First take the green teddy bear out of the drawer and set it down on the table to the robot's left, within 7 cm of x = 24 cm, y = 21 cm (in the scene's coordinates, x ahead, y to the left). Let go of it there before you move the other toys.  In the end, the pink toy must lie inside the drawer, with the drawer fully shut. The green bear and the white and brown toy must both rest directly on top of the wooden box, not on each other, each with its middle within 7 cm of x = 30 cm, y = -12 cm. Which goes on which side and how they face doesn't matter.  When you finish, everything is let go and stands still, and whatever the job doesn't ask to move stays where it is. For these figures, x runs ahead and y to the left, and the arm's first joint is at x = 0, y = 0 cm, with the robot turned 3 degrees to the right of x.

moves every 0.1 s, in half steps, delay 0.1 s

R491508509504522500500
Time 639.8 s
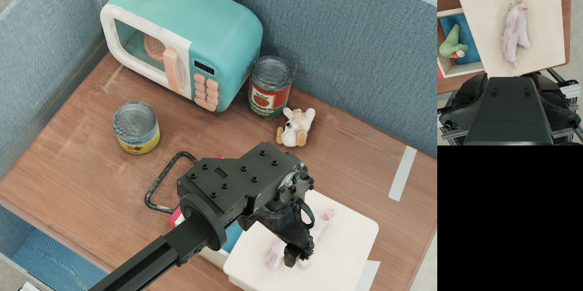C564 R511648297507599491429511569056

R482512520508544499500
R476518526508550499500
R473518531508548499500
R473520529508548501500
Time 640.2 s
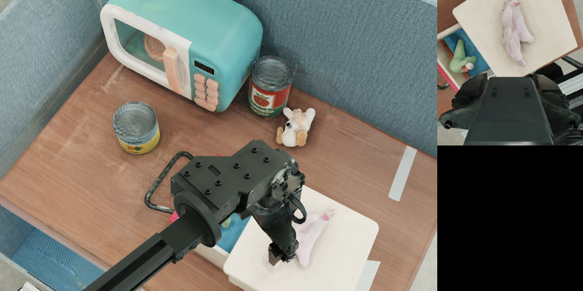C564 R508651301506600494459508591056

R473522529510548501500
R473522529508548501500
R471522529508548501500
R473522529508548501500
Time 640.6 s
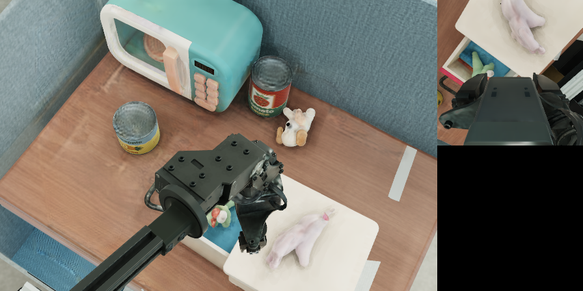C564 R503655305505600499497501600056

R473522531508548501500
R473520531510550501500
R471522529508548501500
R472522527508548501500
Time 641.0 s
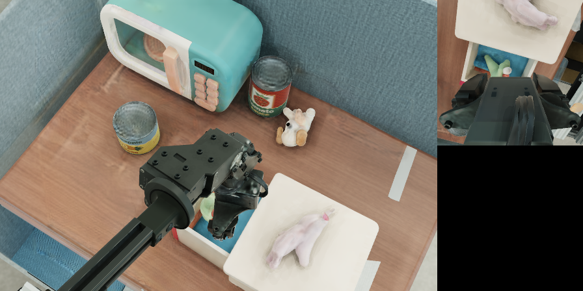C564 R499659310505600505536494593056

R474524525508548501500
R482530520504530502500
R489536515502510500500
R493528507
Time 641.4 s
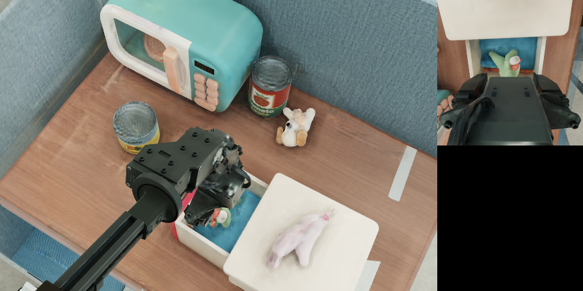C564 R495664314506599508557490581056

R494510501
hold
hold
hold
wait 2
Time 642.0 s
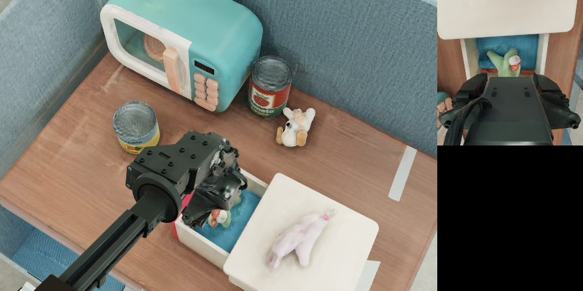C564 R495666314506600508557490581056

hold
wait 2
R502518500
R504534500
R502544498
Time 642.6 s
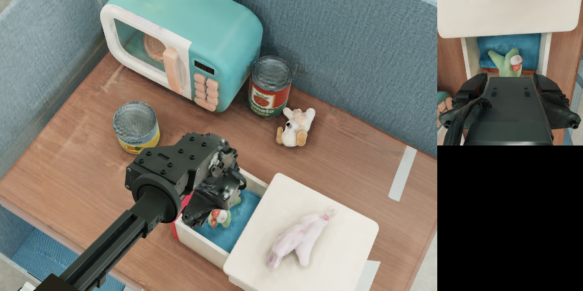C564 R495669314506599509557489581056

R502542500
R502532500
R502526500
R502514500498502500494
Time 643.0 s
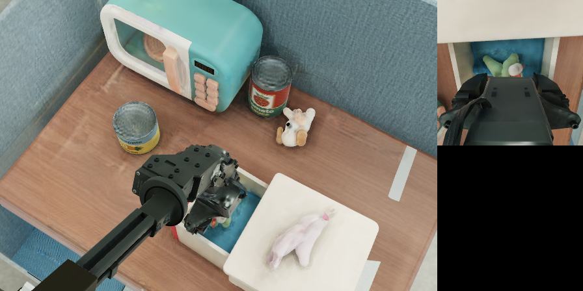C564 R495675315506599509557489581056

R500506498498502500494
R502500498498500500488
R502502498498498500488
R502500500500498500488
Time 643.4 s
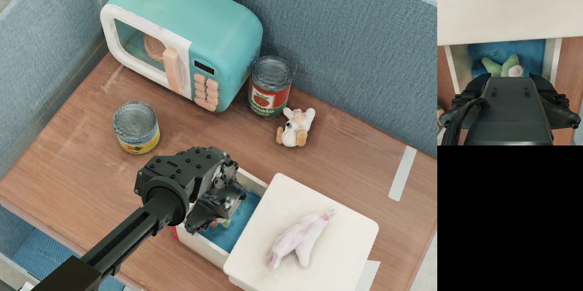C564 R495676315506599508558490581042

R500500500500500500488
R500500498500500500488
R502502498498500500488
R500502498498500500488
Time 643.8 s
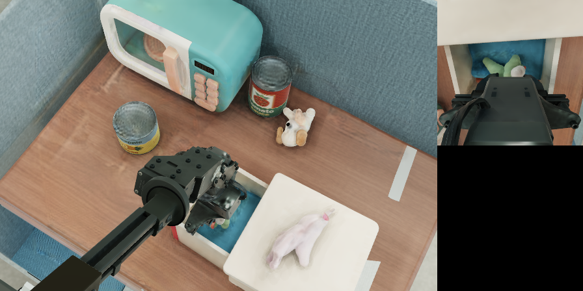C564 R495676315506600508558490581029

R502500500500500500488
R502500500500500500488
R500500500500500500494
R500500500500500500494
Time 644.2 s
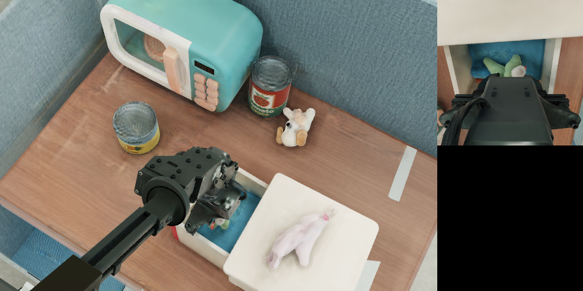C564 R495676315505600508558490581028

R504488498500500500494
R510476495500500500504
R508456495
R508442499
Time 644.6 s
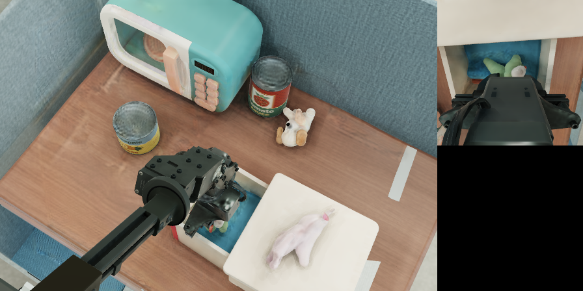C564 R495674313503600504558495581028

R506424503506500497500
R504416504
R503442506506500497500
R505474506506500497500
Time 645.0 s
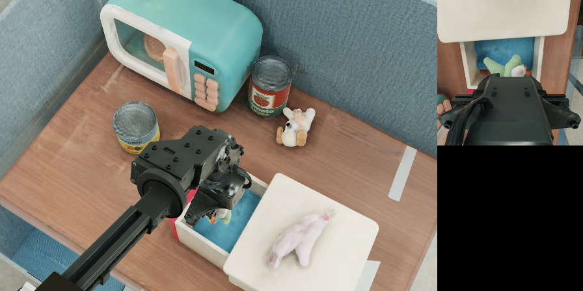C564 R496662313505600505558493581028

R502492502
R500492502
R500492502
R500492502
R500496500
R500496500
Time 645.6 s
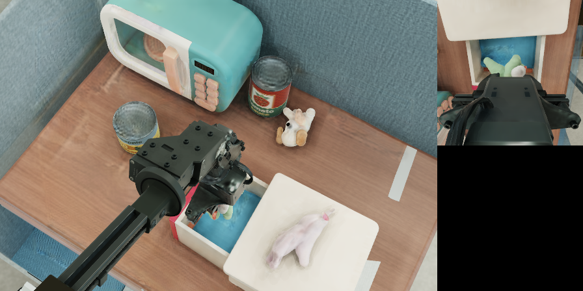C564 R496661314505600506558493581028

hold
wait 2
R492478503500484500500
R484456506500468500500
R446476521502456500500
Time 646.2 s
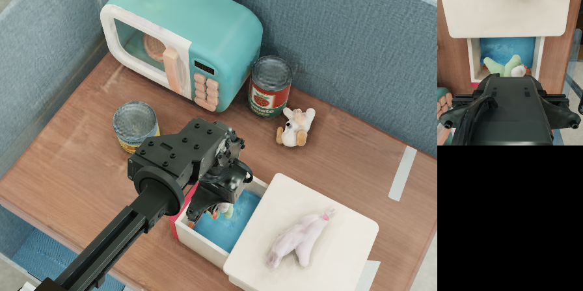C564 R496657313504600505549493587028

R409510533504448500500
R383536539502440502500
R379546536498440502500
R377548534498442502500
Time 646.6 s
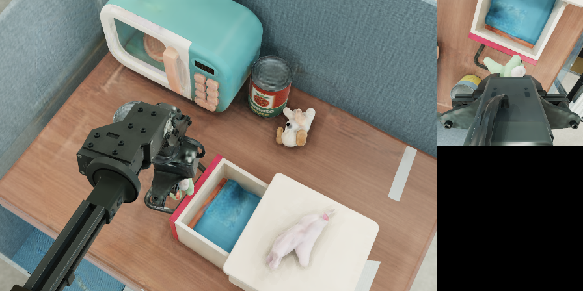C564 R477659321503599510513490599028

R377550534498440502500
R379554534496440500500
R379554534496442500500
R404564525496454500500
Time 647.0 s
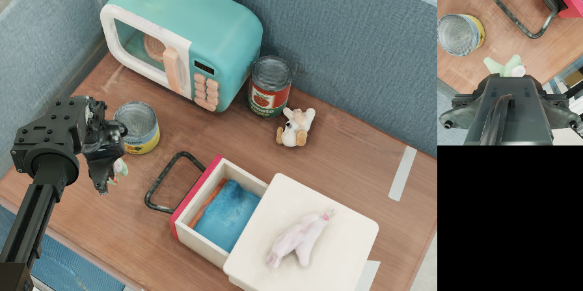C564 R454668328499600509473491596028

R429572517496466500500
R464570505496484500500
R486566499
R496550496
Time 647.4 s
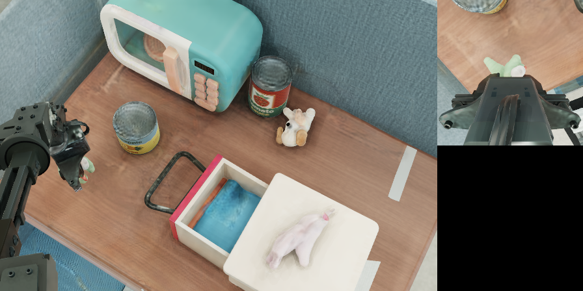C564 R446679333497599512460488591028

R495542490
R497524494496500500523
R497514494496500500523
R495510494498500500515
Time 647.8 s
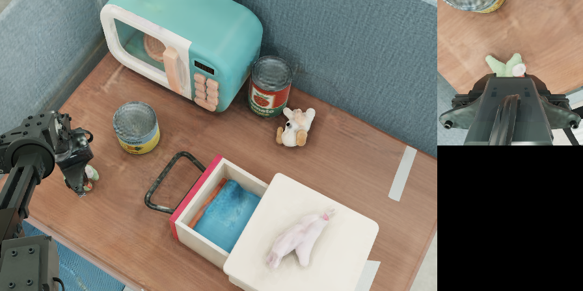C564 R446683333497599510459489591048

R495510494
R497510494
R497510494
R498508496
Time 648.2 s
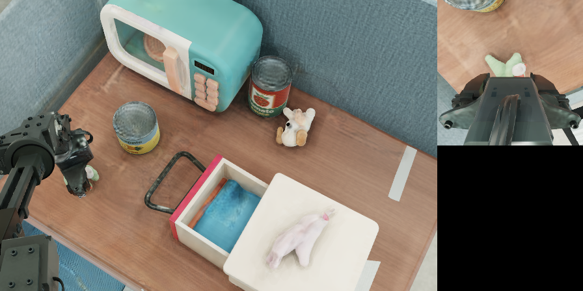C564 R446683332497599510459490591050

R498506496
hold
hold
hold
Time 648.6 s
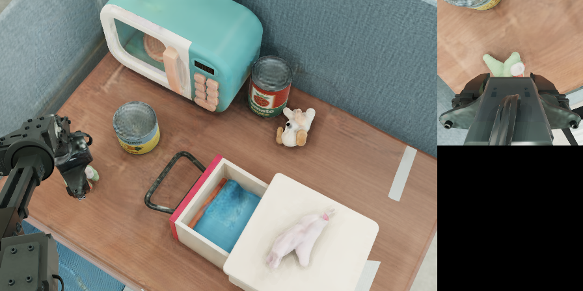C564 R446684332497599510459490591050

hold
R500474498
R502446496500498500500
R523422488498488500500
R545406486502480500500
R580424478504482500500
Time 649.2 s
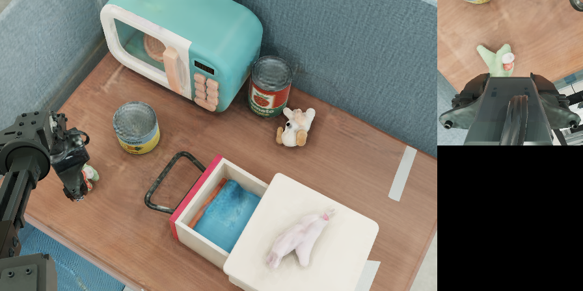C564 R448674328497600504450495586050

R607446468504484500500
R619458460502486498500
R618462455500486498500
R618460455498484500500
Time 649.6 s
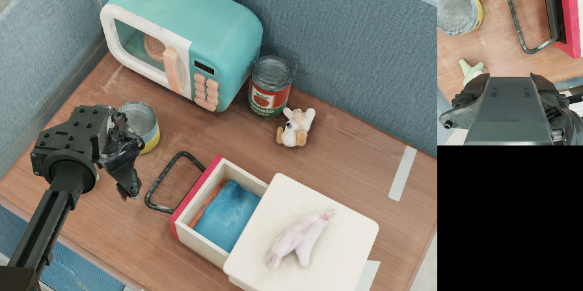C564 R470665322497600504436495576050

R618462455498486498500
R618462456500488498500
R618460456502486498500
R620460454502486496505
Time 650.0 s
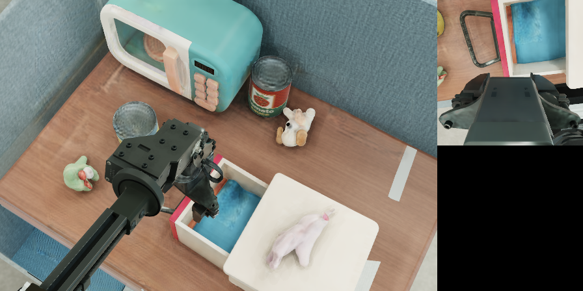C564 R492659312496600501424497565050

R618462455498486498505
R616466455498486498500
R614470455498486498500
R581492466498492498500
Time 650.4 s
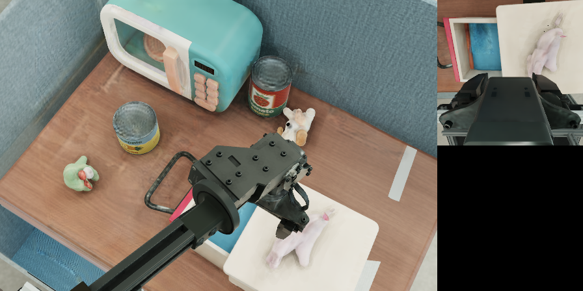C564 R514652304497600501416497554054

R548518479498498498500
R521516490
R510504495
R504496498
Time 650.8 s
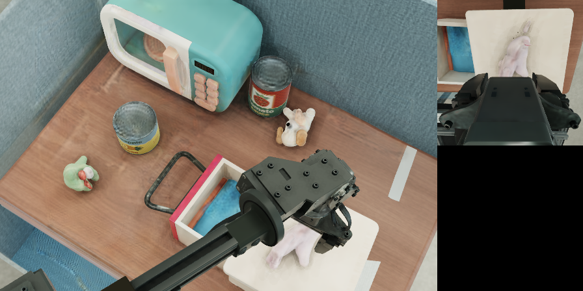C564 R519655302497600500415497553054

R504496498
R504498498
R502498498
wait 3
R500518500
R500538498
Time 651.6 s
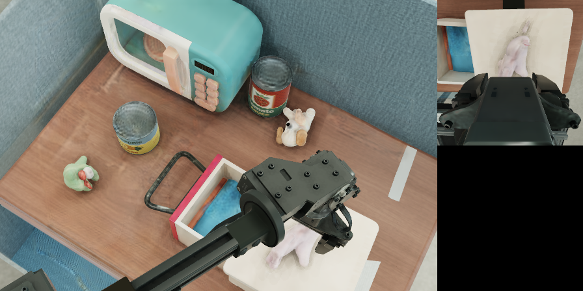C564 R520655302498600501415498553054

R498550498
R496552496
R496534496
R494526499
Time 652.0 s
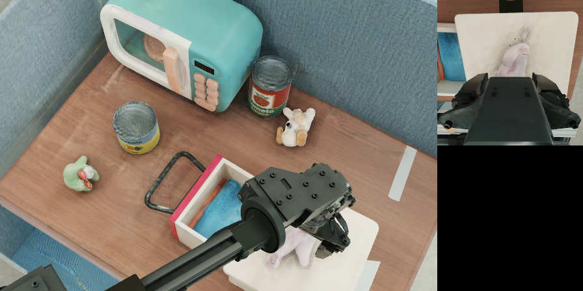C564 R520662302499600501416498554054

R496526498
R496522498498500502494
R496510498498500502494
R494504499498498502488
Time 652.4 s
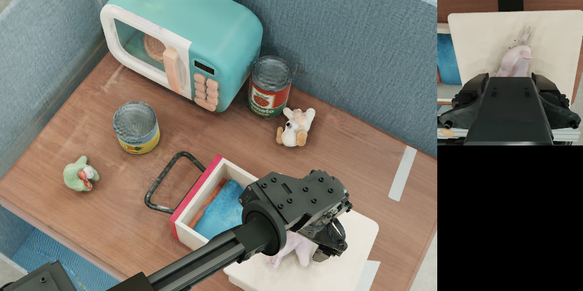C564 R520665302499600501416498554050

R496506498498498502488
R496506498498500502488
R496504498498500502488
R496504498498500502488
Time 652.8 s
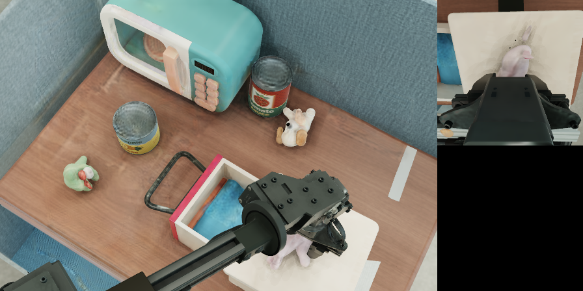C564 R520665302499600501415498553035

R498504498500500502488
R498502498500500502488
R500500500500500500494
R498502500500500500494
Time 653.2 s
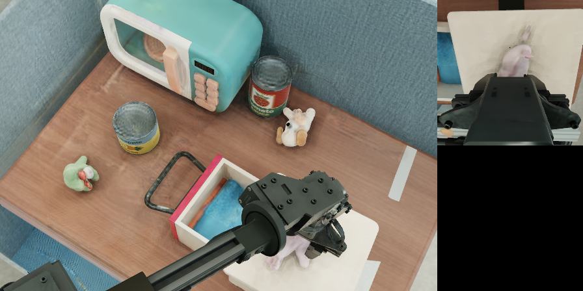C564 R520665302498600501415498553034

R498478500500500500494
R500456500500500500504
R502464502
R506480503
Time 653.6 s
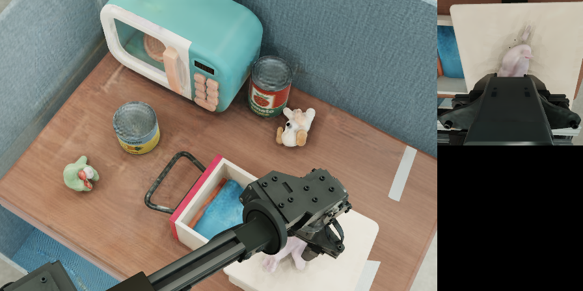C564 R519663301495600499415497553034

R502488502
R502488502
R502488502
R502488502
R502490502
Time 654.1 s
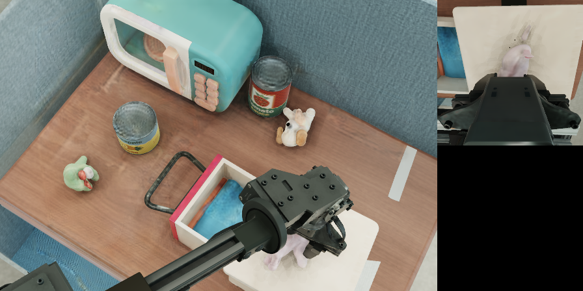C564 R519663302496600499415497553034

R502494502
hold
hold
hold
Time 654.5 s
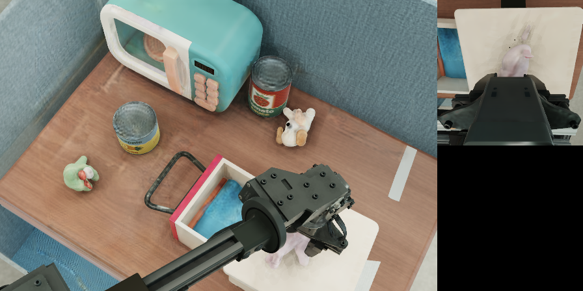C564 R519662302497600500415497553034

R479498512500478500500
R458496524500456500500
R445496531500444500500
R437500534498440502500
R437500532498440502500
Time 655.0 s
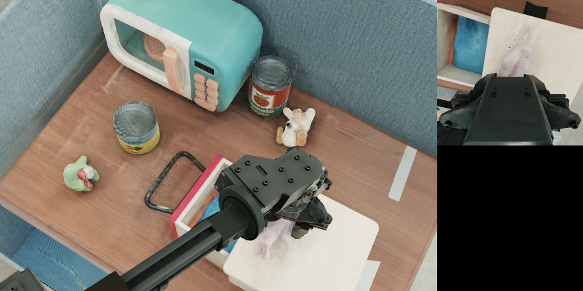C564 R511660307498600500402498521034

R437498532500440502500
R437500532500440502500
R437500532500440502500
R456520520498462502500
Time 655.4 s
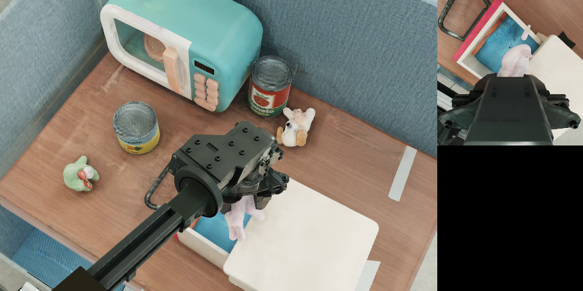C564 R499659314499600500403499477034

R477540510498486500500
R492548503498494500500
R496546498498494502500
R500548496498494502500
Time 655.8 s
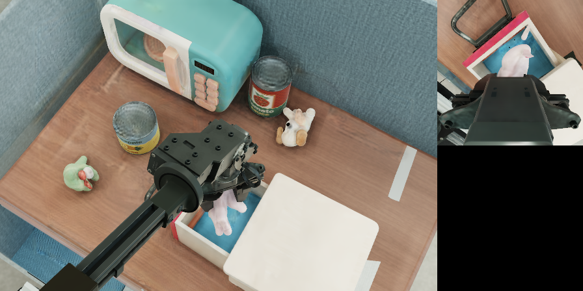C564 R497665315500600500405500470033

R500548496496494502500
R500546496496494504500
R500548496498494502500
R500544496
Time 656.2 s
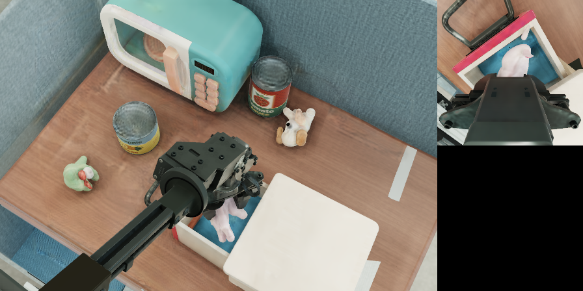C564 R497672315500600500406500465033

R497540494496496504500
R498536496496496504500
R498534496
R498524496498498502515
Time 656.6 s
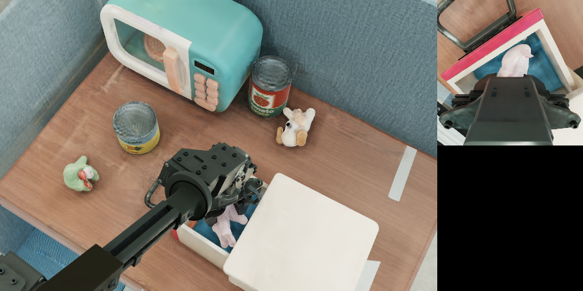C564 R497677315500600499407500463033

R498514496498498502515
R498510496498500502510
R496510496
R498508496
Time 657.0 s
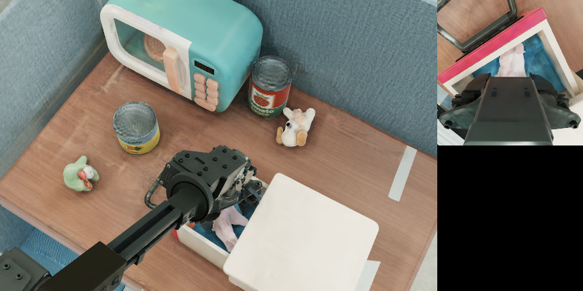C564 R497678315500600499408500462047

R498508496
R496508498
R498506500
hold
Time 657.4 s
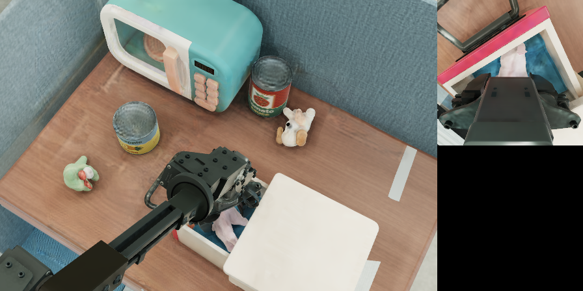C564 R497679315499600499408499462047

hold
hold
R500474500
R500448500
R487426511500482500495
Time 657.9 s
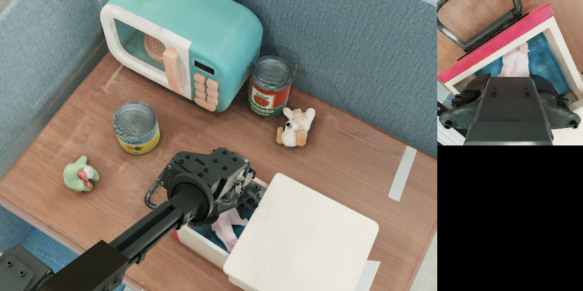C564 R496677313497600495408495462047

R476410526504462498495
R439444556506452495492
R405482579506448495494
R390510585502442498490
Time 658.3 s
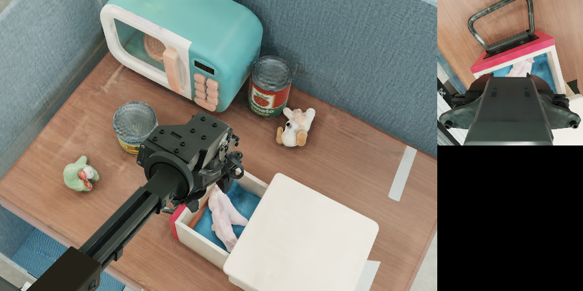C564 R485667322498600498422497438038

R395522582500440498493
R429564557500462500500
R459598534500484500500
R485588509
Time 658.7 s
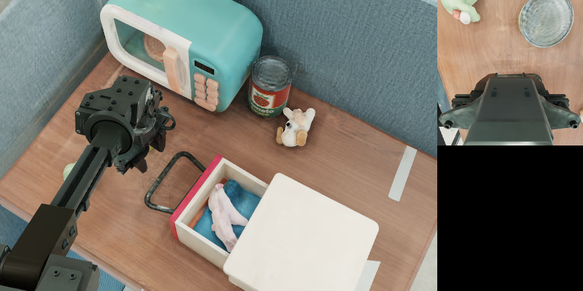C564 R471677335500600501441500419032

R496568496
R500532498
R500510498
hold
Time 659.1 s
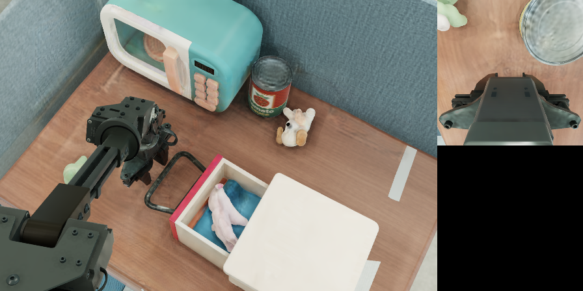C564 R471686335500600498441498419032

hold
R511498493
R525496486
R540496476
R553496469
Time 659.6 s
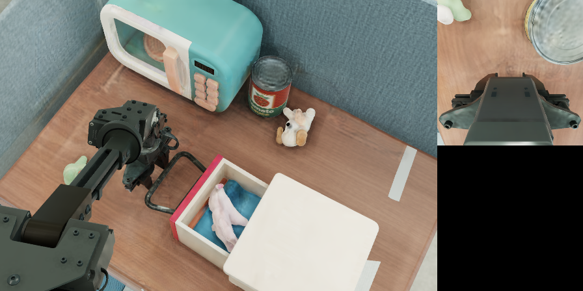C564 R472686333499600497445497417032

R568496459
R574496457
R568496459
R565494462502506498500
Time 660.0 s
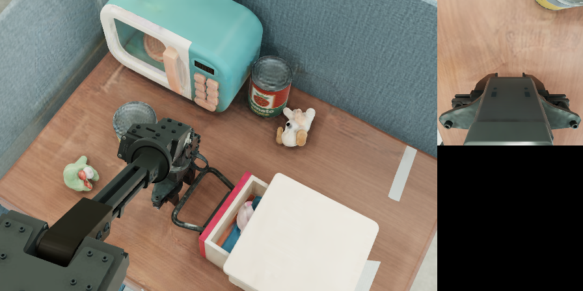C564 R483687325498600497444496417032

R549494471502506498500
R536494478
R531494483
R529494485
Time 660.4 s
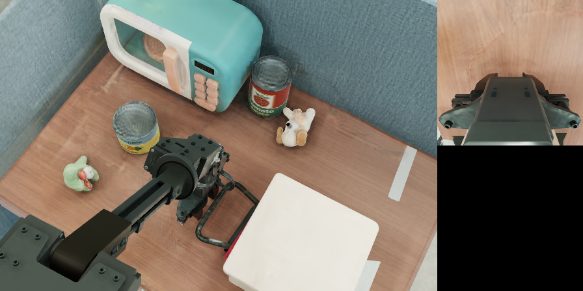C564 R490687321498600497444496417032

R521494490
R514494495
R514494495
R514494495
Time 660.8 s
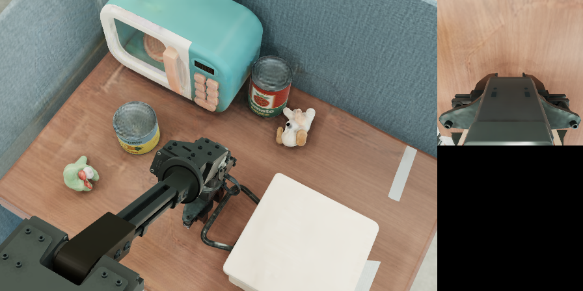C564 R491687321498600497444496417032

R514494495
R510494497
R510496497
R510496497
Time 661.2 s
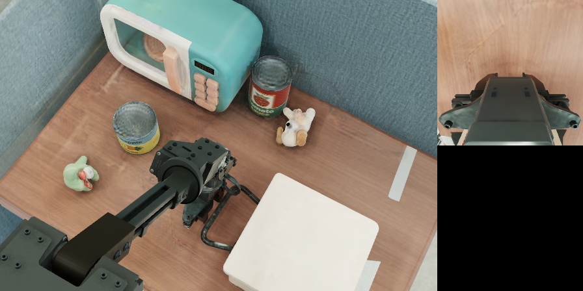C564 R491686321498600497444497417032

R508496497
R487482509
R464466520
R428444525502496498506
R394432528504488498506
R376424532506484499509
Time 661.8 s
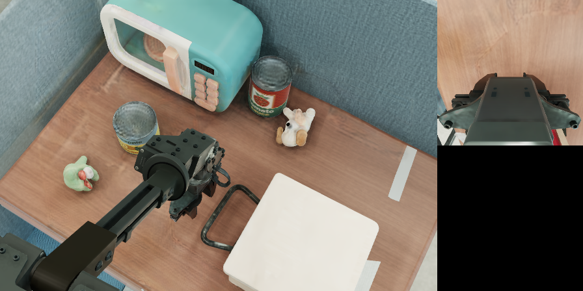C564 R482677322499600498440498420037

R376426526504484500506
R376426526504484500510
R376424526506484499507
R374446524506484497511
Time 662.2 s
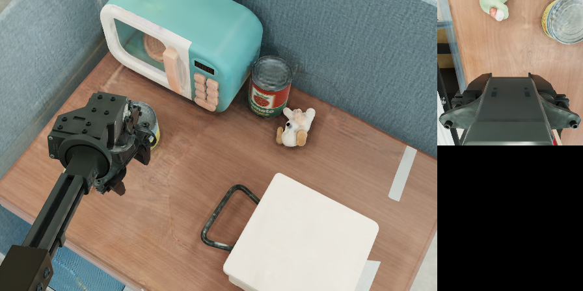C564 R461663327499600499444499417048

R372468522506482497507
R411532513502482500500
R452588505502484500500
R480594498496490498500
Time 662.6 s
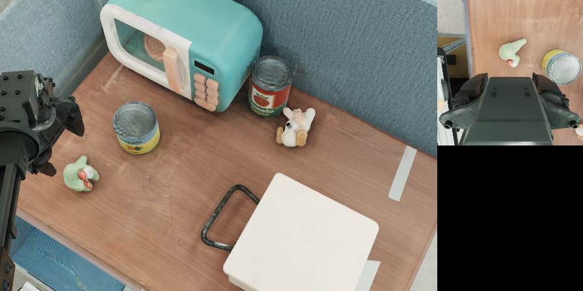C564 R445665331500600507450506414055

R485572493494492499500
R488536497498494498500
R487518493496494498500
R485508495496494500500
